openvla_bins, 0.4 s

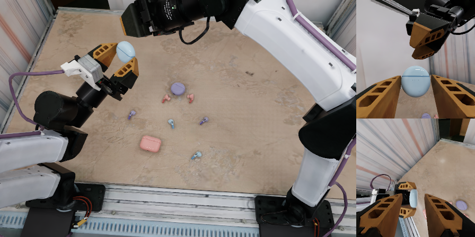R -92 -193 526, -80 6 60, 55 -34 76, 40. L -123 -144 565, 64 -77 -1, 75 62 -23, 49. Camera 716, 2 -48 -87

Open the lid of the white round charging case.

128 128 129 127 128 127 110 129 128 128 128 128 128 124
